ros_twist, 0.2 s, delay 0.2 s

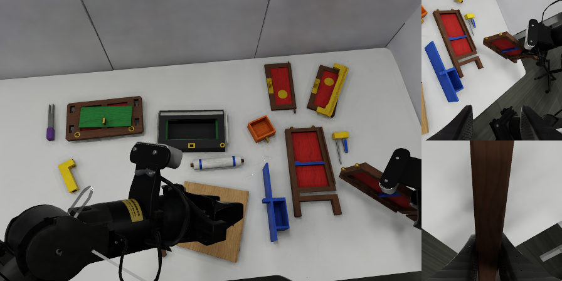R 241 -416 139, -5 -20 -98, 80 -59 8, 16. L 231 -19 323, 17 -78 -60, -40 -61 69, 39. Camera 156 6 760, 37 -4 -93, -9 -100 1

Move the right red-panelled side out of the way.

right_twist: {linear: {x: -0.031, y: -0.051, z: -0.030}, angular: {x: -0.12, y: 0.18, z: 0.05}}
right_gripper: {position: 0.000}
left_twist: {linear: {x: 0.000, y: 0.000, z: 0.000}, angular: {x: 0.00, y: 0.00, z: 0.00}}
left_gripper: {position: 0.039}
